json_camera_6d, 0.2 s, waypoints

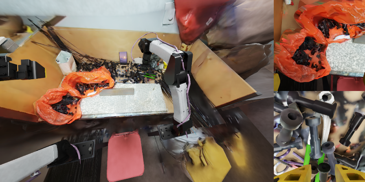R 64 -200 676, -5 31 95, 12 -94 32, 27. L -408 -56 283, -15 8 98, 98 -12 16, 94. Camera 550, 8 -52 -85
{"right": {"position": [0.064, -0.200, 0.676], "rotation": [-0.992, -0.127, -0.007, 0.118, -0.941, 0.317], "gripper": 0.027}, "left": {"position": [-0.408, -0.056, 0.283], "rotation": [-0.135, -0.989, 0.063, 0.979, -0.123, 0.163], "gripper": 0.094}}

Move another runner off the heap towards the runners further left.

{"right": {"position": [0.054, -0.186, 0.704], "rotation": [-0.993, -0.114, -0.010, 0.098, -0.893, 0.439], "gripper": 0.027}, "left": {"position": [-0.408, -0.056, 0.283], "rotation": [-0.134, -0.989, 0.062, 0.979, -0.123, 0.163], "gripper": 0.094}}
